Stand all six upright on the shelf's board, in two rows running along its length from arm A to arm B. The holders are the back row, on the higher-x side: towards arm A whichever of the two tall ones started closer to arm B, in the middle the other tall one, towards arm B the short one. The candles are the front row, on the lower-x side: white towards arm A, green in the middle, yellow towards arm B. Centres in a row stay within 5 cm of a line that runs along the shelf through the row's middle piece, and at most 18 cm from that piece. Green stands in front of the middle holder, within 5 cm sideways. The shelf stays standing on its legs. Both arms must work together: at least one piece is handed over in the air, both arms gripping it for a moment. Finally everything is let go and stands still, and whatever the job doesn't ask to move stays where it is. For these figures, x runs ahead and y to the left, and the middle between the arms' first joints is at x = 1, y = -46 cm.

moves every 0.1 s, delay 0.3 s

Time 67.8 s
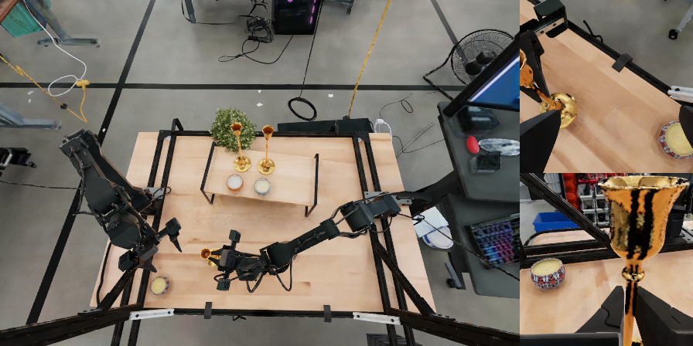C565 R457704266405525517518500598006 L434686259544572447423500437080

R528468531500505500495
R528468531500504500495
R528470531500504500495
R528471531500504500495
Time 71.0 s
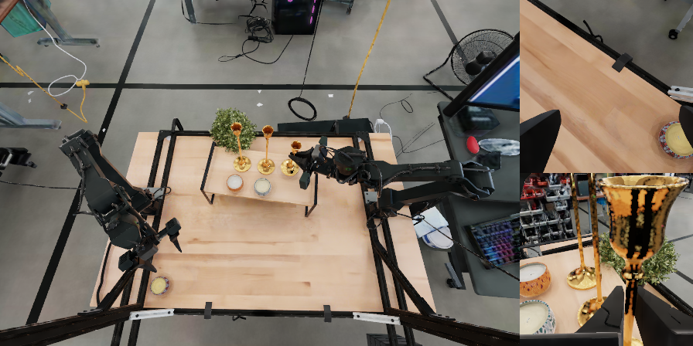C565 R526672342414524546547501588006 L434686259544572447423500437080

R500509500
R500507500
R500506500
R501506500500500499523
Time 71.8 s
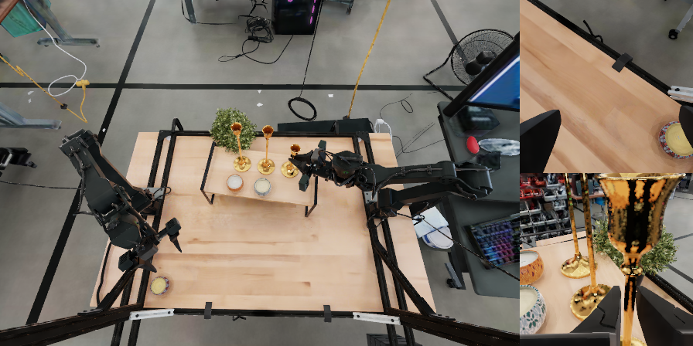C565 R526678343414523546548501588017 L434686259544572447423500437080

hold
hold
R505498497500500500540
R510496494500500500540
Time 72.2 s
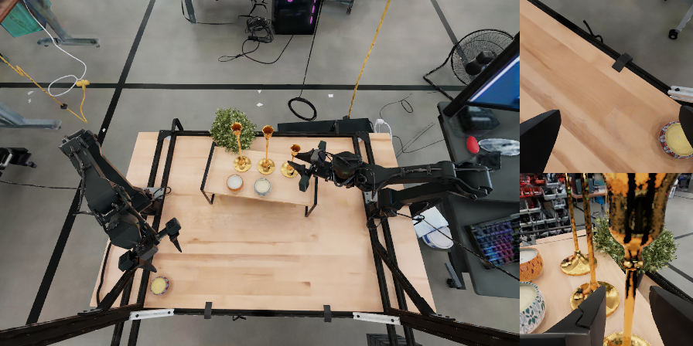C565 R526678343414523546548501588028 L434686259544572447423500437080

R508498496499500499539
R511491494500500500520
R517484490500500500508
R513487492
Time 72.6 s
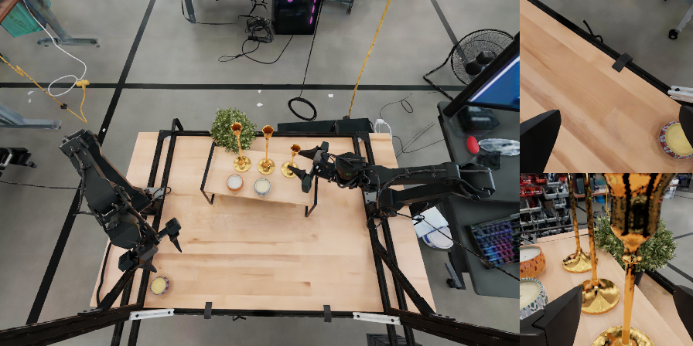C565 R529678341414524546547500588066 L434686259544572447423500437080

R505496498
hold
hold
hold
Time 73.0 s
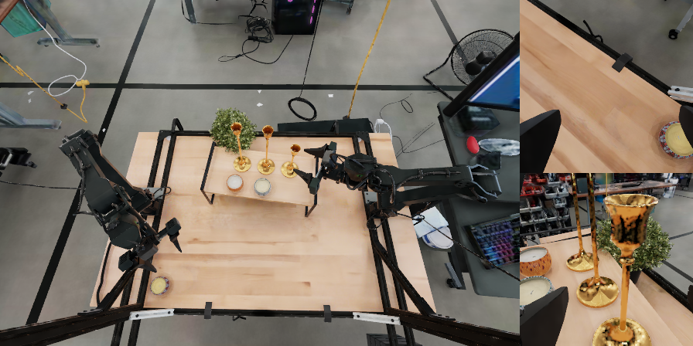C565 R533674339415524546547500588079 L434686259544572447423500437080

hold
R503499499
R513499496500497500500
R523500493500495500500
R528503490500493500500
R525504490500493500500
R518504494500496500500
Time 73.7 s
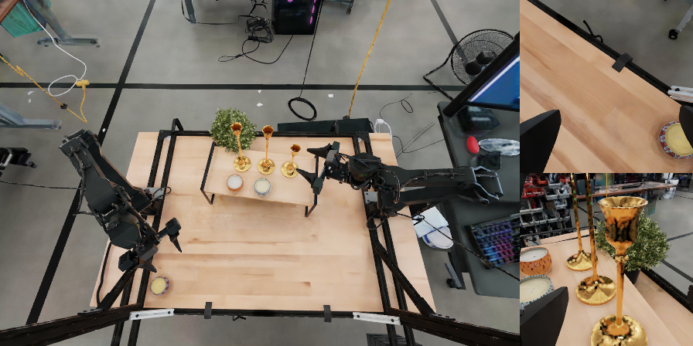C565 R537673338414524544546501589079 L434686259544572447423500437080

R507502497
hold
hold
hold
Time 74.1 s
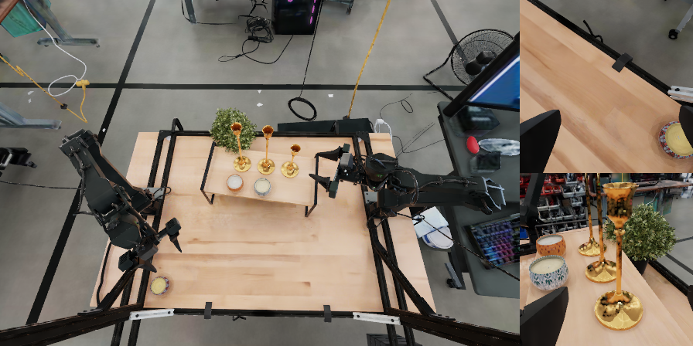C565 R545674335410524537539501592079 L434686259544572447423500437080

hold
L500500500501500500500
L499502499502503500500
L499506497504506500500
L498510496507509500500
L497512494509512501500
L497514493510515501500
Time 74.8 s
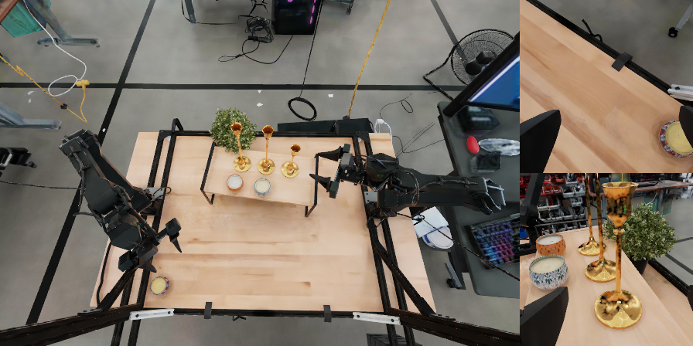C565 R545674335410524537539501592079 L434687259542574447420502440080

L496517493510518501500
L495519492510520501500
L494520492510522501500
L494521492510524502500
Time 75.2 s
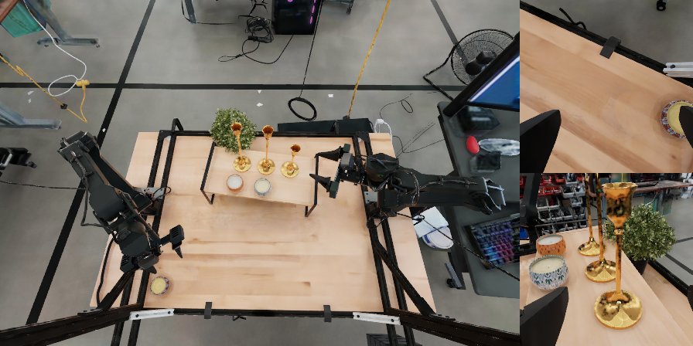C565 R545674335410523537539501592079 L433692257532580449411507454080

L493522492509525503500
L492522492507526503500
L491522493505527504500
L491521493504527505500
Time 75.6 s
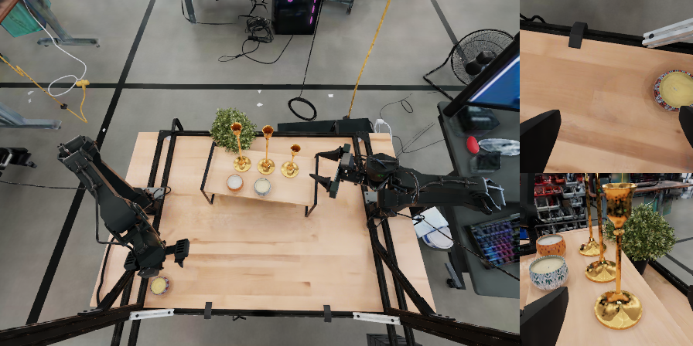C565 R545674335410523537539501592079 L430700253514587453401508485080

L490520493502527505500
L490520494500526505500
L490519495498525506500
L491517494496524506500
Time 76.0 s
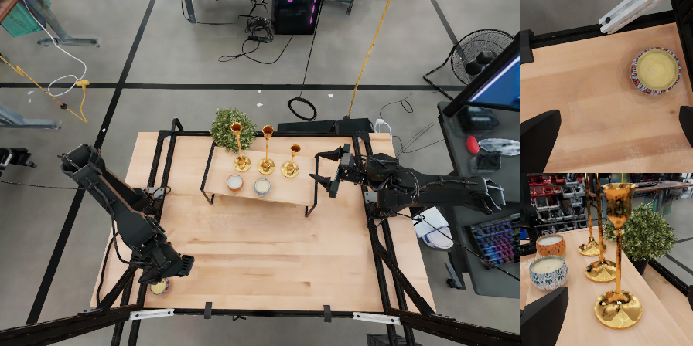C565 R545674335410523537539501592079 L426709250491590458403501523080

L492516495495522506500
L492516496494520506500
L492514496493518506500
L493512496493517505500
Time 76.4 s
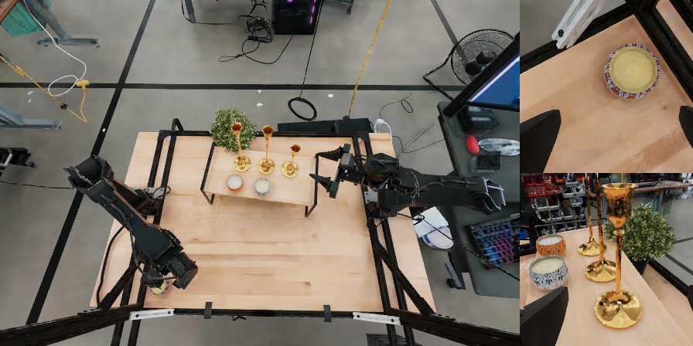C565 R545674335410523537539501592079 L421716248470587461416495554080

L494510496493514505500
L495509497493512504500
L496507498493509504500
L497506498494507503500
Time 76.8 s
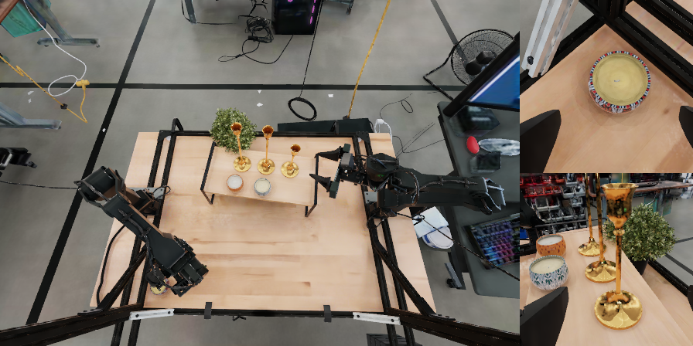C565 R545674335410523537539501592079 L418721246453580462433495574080

L498504498496505502500
L499503499498503501500
hold
hold
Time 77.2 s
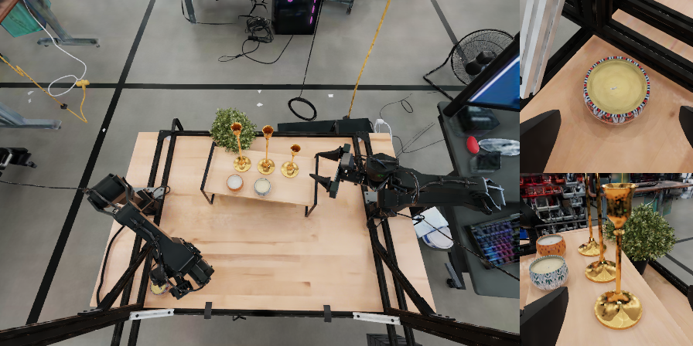C565 R545674335410523537539501592079 L417724245445574461442499582080

hold
hold
hold
L497505498
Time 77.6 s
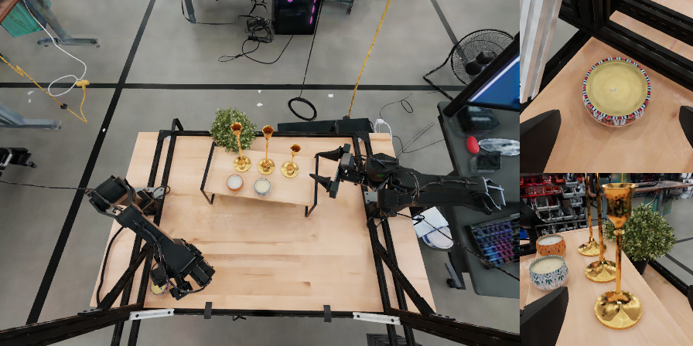C565 R545674335410523537539501592079 L416724245444573462444500583080

L494509496
L491512495
L491511495
L492511495
L492511495
L494507497
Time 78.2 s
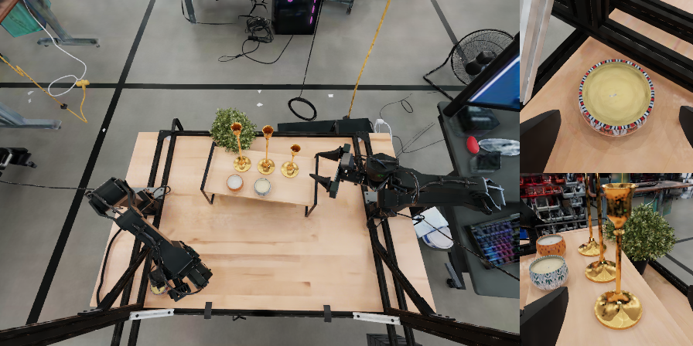C565 R545674335410523537539501592079 L414728244444573462444500583080

L495506497
L495507496
L493507497
L495506497
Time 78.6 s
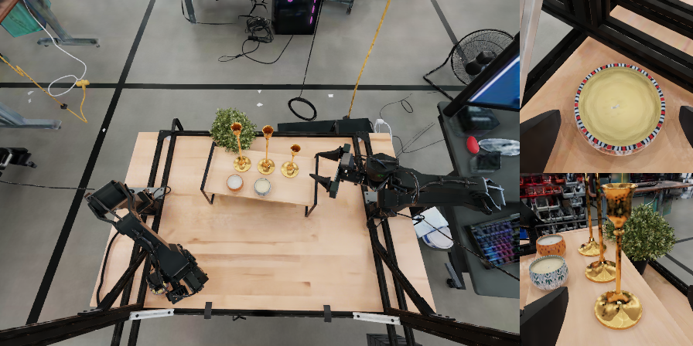C565 R545674335410523537539501592079 L411731242444573462444500583080

L495506498
L496505498
L498503499500500501460
L499501500500500501460
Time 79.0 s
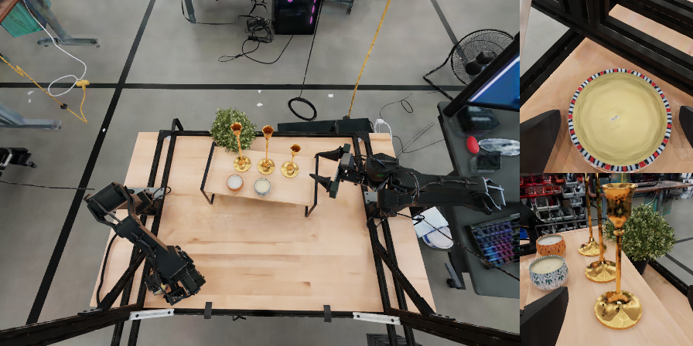C565 R545674335410523537539501592079 L409734241444573462444500583080

L500500500500500500460
L499500500500500500460
L500500500500500500460
L500500501500500500460
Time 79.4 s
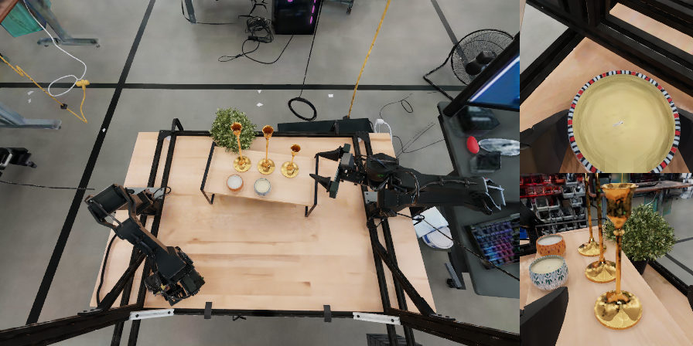C565 R545674335410523537539501592079 L409735240443573462443499582062

L500494500
L500488500
L500490500
L500490500
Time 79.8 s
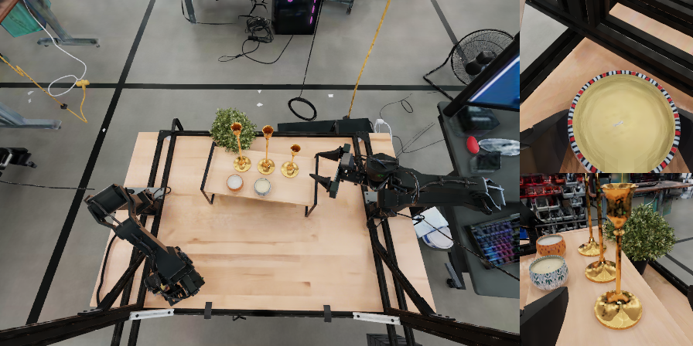C565 R545674335410523537539501592079 L409734240444573462444500583063

L500487500
L500490500
L500497500
hold
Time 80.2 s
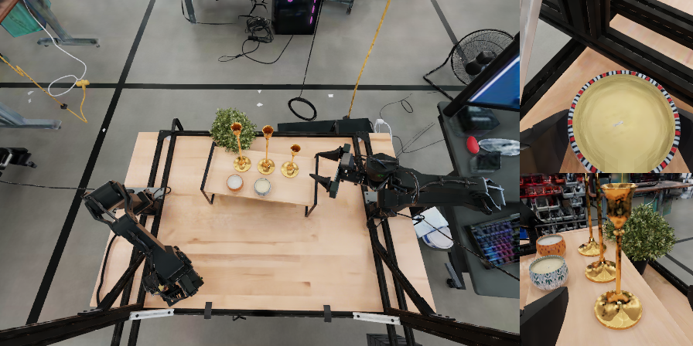C565 R545674335410523537539501592079 L409730240444573462444500583063

hold
hold
hold
hold
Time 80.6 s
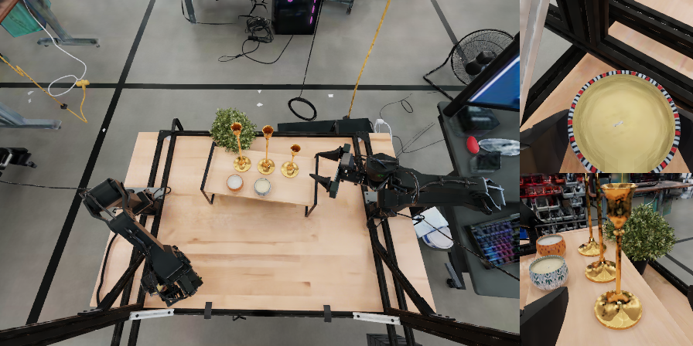C565 R545674335410523537539501592079 L408729240443573462444500583063

L503500499500499500490
L512498498502495499490
L525496497503489498490
L538494497504483498490
L549492498505478497490
L559489500505473497490
L568486506505468497490
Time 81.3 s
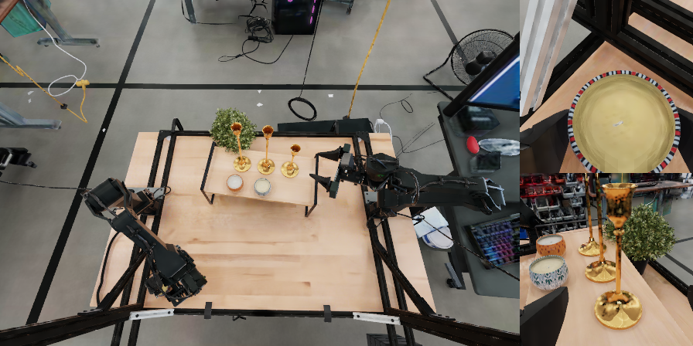C565 R545674335410523537539501592079 L415728239449575458435498576063

L576482512504464497490
L581478520504462497490
L583474528503460497490
L582471537501458497490
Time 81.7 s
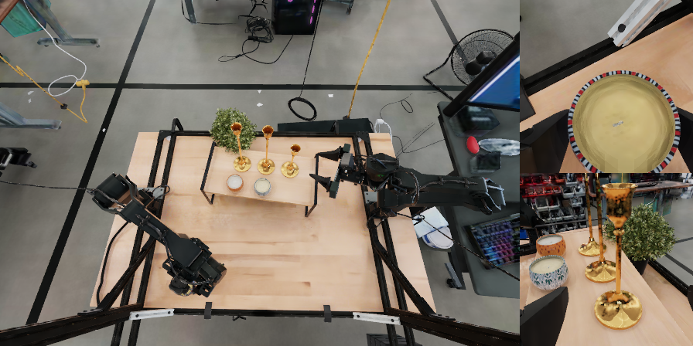C565 R545674335410523537539501592079 L441724240471580448411497545063

L580469546499456497490
L576466553498456498490
L569464558496458497490
L560464562495460497490
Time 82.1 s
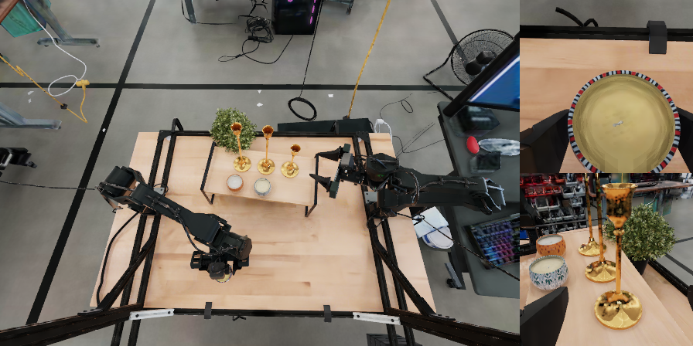C565 R545674335410523537539501592079 L474714252507583445401501490063

L551466562494463497490
L541467559494467496490
L532470553494472496490
L523475545495477497490
